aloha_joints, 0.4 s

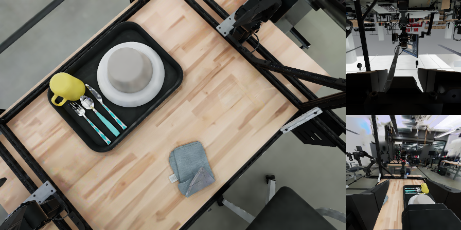R joints 1 23 44 -25 0 -3, 1 -241 379, 0 100 -4, 100 0 5, 79. L joints -2 22 45 -25 -3 2, -2 247 387, 0 -100 -1, 100 0 3, 50. Camera -116 -11 701, 10 -7 -99, -68 -73 -1
[-0.044, 0.377, 0.780, -0.437, -0.047, 0.032, 0.62, 0.020, 0.394, 0.775, -0.443, 0.007, -0.051, 0.99]

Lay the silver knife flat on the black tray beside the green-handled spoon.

done
